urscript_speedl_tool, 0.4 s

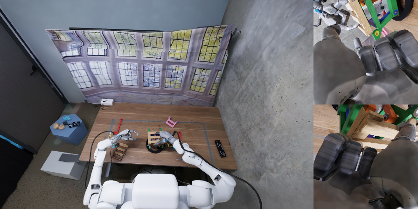R 16 1122 539, -50 87 -4, 7 -1 -100, 66, tips -62 -132 234, -58 -210 234, -23 -147 130, -4 -151 127, 16 -156 123. L -160 1071 539, 91 27 -32, 23 32 92, 37, tips -70 143 224, -69 189 224, -30 149 127, -9 149 125, 11 154 120. Camera 1293, 1 76 65, 100 -1 0

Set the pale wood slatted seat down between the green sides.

speedl(in_tool([0.020, -0.003, 0.025, 0.00, 0.01, -0.02]), a=5) # right
rq_move(194) # right
set_thumb([0.000, 0.000, 0.000]) # right
set_index([0.000, 0.000, 0.000]) # right
set_middle([0.000, 0.000, 0.000]) # right
set_ring([0.000, 0.000, 0.000]) # right
set_little([0.000, 0.000, 0.000]) # right
speedl(in_tool([0.000, 0.000, 0.000, 0.00, 0.00, 0.00]), a=5) # left
rq_move(149) # left
set_thumb([0.000, 0.000, 0.000]) # left
set_index([0.000, 0.000, 0.000]) # left
set_middle([0.000, 0.000, 0.000]) # left
set_ring([0.000, 0.000, 0.000]) # left
set_little([0.000, 0.000, 0.000]) # left
